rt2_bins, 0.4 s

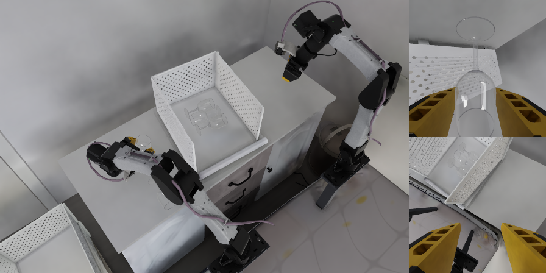R 351 -237 320, 33 27 -90, 52 -85 -7, 65. L 501 325 160, 41 -78 -48, 91 36 19, 57. Camera -193 575 1169, 47 -37 -80, -61 -79 0

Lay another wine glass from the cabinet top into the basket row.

0 93 85 138 124 123 61 80 126 98 164 179 72 76 115
